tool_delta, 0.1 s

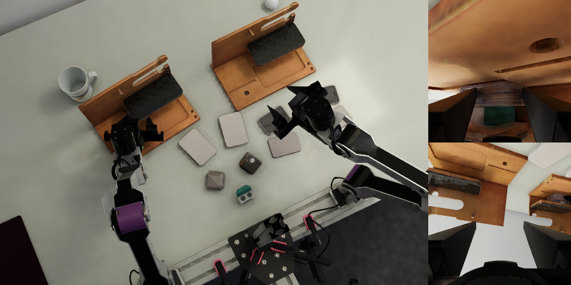R 171 1201 430, -54 54 65, -71 12 -69, 71. L -225 1377 432, 0 55 83, -100 -1 0, 56. Camera 1407, 0 97 25, 100 0 0

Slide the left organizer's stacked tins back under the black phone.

R492564515479521487499 L494487510499500499501
